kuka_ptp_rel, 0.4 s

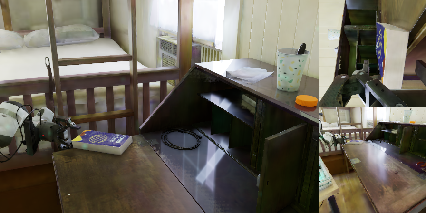R joints 80 73 -26 -77 -46 87 52, 479 343 10, 56 -83 0, -1 -1 -100, 73. Camera 93 -718 543, 54 76 -35, 82 -58 0

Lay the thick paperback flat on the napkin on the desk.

PTP_REL {A1 -0.13, A2 -0.48, A3 -0.10, A4 -0.92, A5 -0.34, A6 0.66, A7 0.45}
GRIP(23.6)
